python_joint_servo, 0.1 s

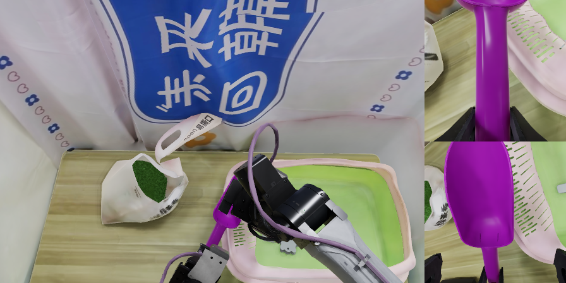R joints 42 91 90 -67 -3 65, 263 -62 247, 23 28 -93, -34 -87 -35, 89. L joints -79 85 51 -32 -43 -42, 171 21 152, 73 -17 -67, -38 -90 -19, 25. Camera 71 -5 943, 45 3 -89, 6 -100 0
right.servo_j([0.735, 1.596, 1.571, -1.177, -0.049, 1.138])
right.gripper.move(0.089)
left.servo_j([-1.381, 1.485, 0.897, -0.556, -0.748, -0.730])
left.gripper.move(0.025)

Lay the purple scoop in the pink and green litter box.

right.servo_j([0.736, 1.608, 1.587, -1.131, -0.008, 1.138])
right.gripper.move(0.090)
left.gripper.move(0.000)
